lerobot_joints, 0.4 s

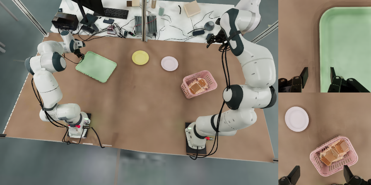R joints -5 3 5 -85 3 83 3, 546 -510 460, -10 6 -99, -6 -100 -5, 88. L joints 13 38 -1 -100 2 138 34, 653 669 36, 0 0 -100, -39 -92 0, 48. Camera -146 -16 1266, 35 2 -94, 8 -100 1
{"right_j1.pos": -4.8, "right_j2.pos": 3.2, "right_j3.pos": 4.8, "right_j4.pos": -84.8, "right_j5.pos": 3.3, "right_j6.pos": 83.1, "right_j7.pos": 3.3, "right_grip.pos": 100, "left_j1.pos": 12.7, "left_j2.pos": 37.9, "left_j3.pos": -1.3, "left_j4.pos": -99.6, "left_j5.pos": 2.0, "left_j6.pos": 138.3, "left_j7.pos": 33.8, "left_grip.pos": 55}

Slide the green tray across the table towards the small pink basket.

{"right_j1.pos": -4.8, "right_j2.pos": 3.2, "right_j3.pos": 4.8, "right_j4.pos": -84.8, "right_j5.pos": 3.3, "right_j6.pos": 83.1, "right_j7.pos": 3.3, "right_grip.pos": 100, "left_j1.pos": 12.4, "left_j2.pos": 39.1, "left_j3.pos": -1.2, "left_j4.pos": -100.6, "left_j5.pos": 2.1, "left_j6.pos": 140.6, "left_j7.pos": 33.3, "left_grip.pos": 55}
